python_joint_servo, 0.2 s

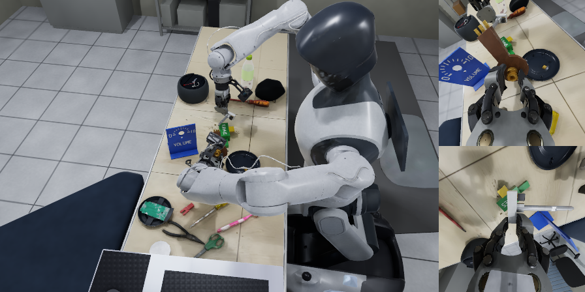R joints 58 -63 -65 -91 -98 -35 -56, 420 -200 142, -10 22 -97, 33 93 17, 17. L joints -32 -58 56 -86 41 -34 51, 410 45 142, -17 -90 -41, -93 28 -23, 24. Camera 291 835 1122, 9 -64 -76, -99 -15 1
right.servo_j([1.013, -1.096, -1.130, -1.595, -1.703, -0.613, -0.978])
right.gripper.move(0.017)
left.servo_j([-0.558, -1.014, 0.973, -1.496, 0.724, -0.598, 0.884])
left.gripper.move(0.024)

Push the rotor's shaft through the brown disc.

right.servo_j([1.031, -1.118, -1.140, -1.578, -1.755, -0.589, -1.011])
right.gripper.move(0.000)
left.servo_j([-0.500, -1.044, 0.913, -1.445, 0.697, -0.595, 0.907])
left.gripper.move(0.000)
